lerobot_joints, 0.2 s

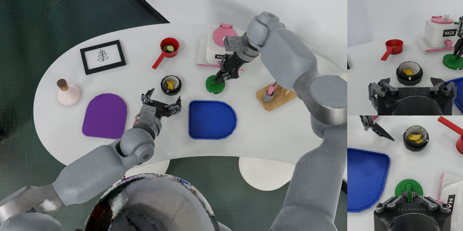R joints 12 69 -78 40 31 4 -67, 608 -149 31, -7 37 -93, 98 20 1, 10. L joints 53 -60 22 -98 -48 20 -38, 555 25 35, 84 -25 -49, -28 -96 0, 95. Camera 2 -20 1143, 39 2 -92, 4 -100 0
{"right_j1.pos": 11.7, "right_j2.pos": 68.9, "right_j3.pos": -77.6, "right_j4.pos": 40.4, "right_j5.pos": 31.0, "right_j6.pos": 3.6, "right_j7.pos": -66.7, "right_grip.pos": 9, "left_j1.pos": 53.0, "left_j2.pos": -60.4, "left_j3.pos": 21.9, "left_j4.pos": -98.5, "left_j5.pos": -47.7, "left_j6.pos": 19.6, "left_j7.pos": -37.6, "left_grip.pos": 93}

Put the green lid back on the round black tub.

{"right_j1.pos": 11.7, "right_j2.pos": 68.9, "right_j3.pos": -77.6, "right_j4.pos": 40.4, "right_j5.pos": 31.0, "right_j6.pos": 3.6, "right_j7.pos": -66.7, "right_grip.pos": 0, "left_j1.pos": 53.0, "left_j2.pos": -60.4, "left_j3.pos": 21.9, "left_j4.pos": -98.5, "left_j5.pos": -47.7, "left_j6.pos": 19.6, "left_j7.pos": -37.6, "left_grip.pos": 94}
